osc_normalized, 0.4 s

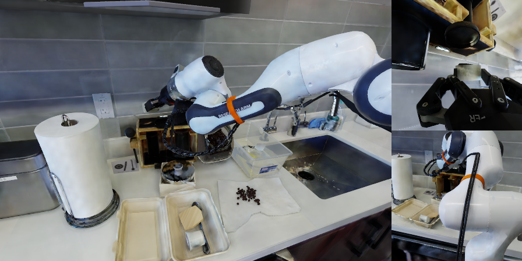R 924 209 278, 81 19 -56, -24 97 -2, 59. Camera 246 501 550, 71 -53 -46, -58 -81 3

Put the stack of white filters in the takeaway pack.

[-0.051, -0.011, 0.021, 0.016, 0.061, -0.014, 0.57]
